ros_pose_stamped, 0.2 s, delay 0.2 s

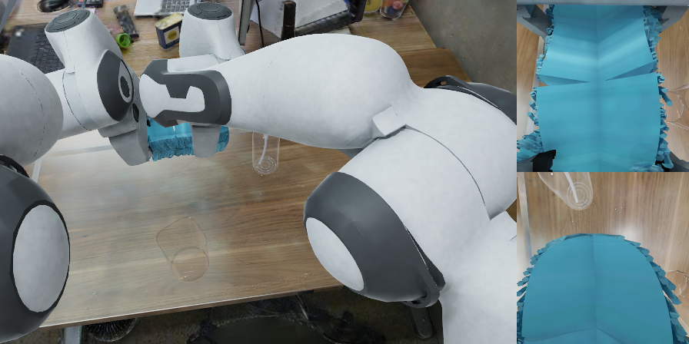R 583 68 223, -1 19 -98, -100 -4 0, 64. L 575 169 236, 1 -19 -98, -100 -4 0, 61. Camera 5 27 880, 57 -9 -82, -15 -99 0
right_pose: {position: {x: 0.5826, y: 0.0675, z: 0.2233}, orientation: {x: -0.718, y: 0.690, z: 0.067, w: 0.064}}
right_gripper: {position: 0.0639}
left_pose: {position: {x: 0.5754, y: 0.1693, z: 0.2356}, orientation: {x: 0.719, y: -0.688, z: 0.068, w: 0.066}}
left_gripper: {position: 0.0612}

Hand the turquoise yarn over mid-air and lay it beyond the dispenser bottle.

right_pose: {position: {x: 0.5818, y: 0.0674, z: 0.2224}, orientation: {x: -0.718, y: 0.690, z: 0.067, w: 0.065}}
right_gripper: {position: 0.0570}
left_pose: {position: {x: 0.5773, y: 0.1696, z: 0.2352}, orientation: {x: 0.719, y: -0.688, z: 0.068, w: 0.066}}
left_gripper: {position: 0.0780}
